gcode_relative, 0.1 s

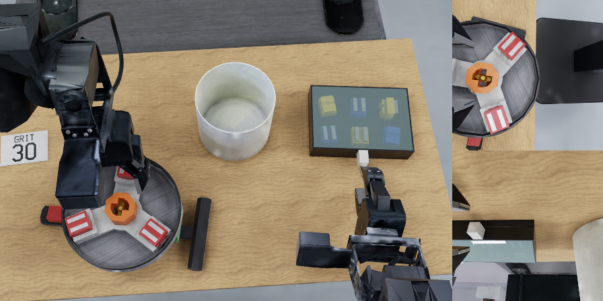R 392 -265 69, 86 -9 -50, 50 -6 86, 41. L 378 124 181, -30 -4 -95, 0 100 -4, 59. Camera 121 -14 895, 39 -3 -92, -7 -100 0

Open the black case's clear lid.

T1 G91 G1 X0.0 Y0.0 Z0.0 A0.0 B0.0 C0.0 S40.3
T2 G91 G1 X-0.2 Y2.7 Z-2.1 A0.6 B0.4 C-2.2 S57.6
